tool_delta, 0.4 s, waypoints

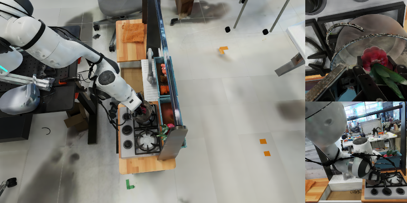R -44 917 398, 39 92 -2, 8 -1 100, 42. Camera 1100, 1 90 45, 100 -1 0

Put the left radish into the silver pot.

R491496499501499499460
